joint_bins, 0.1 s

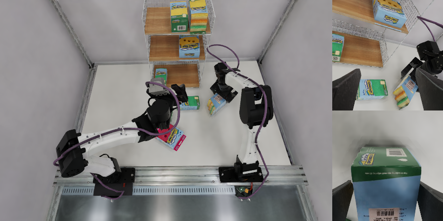R joints 8 119 89 -45 21 53, 427 -274 49, 27 -32 -91, -75 -66 1, 86. L joints -64 77 57 23 -53 -24, 296 7 326, 99 -17 2, -16 -88 44, 77. Camera -158 15 939, 49 3 -87, 0 -100 -4

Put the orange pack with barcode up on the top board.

128 128 128 128 128 128 255 127 126 125 130 128 127 230
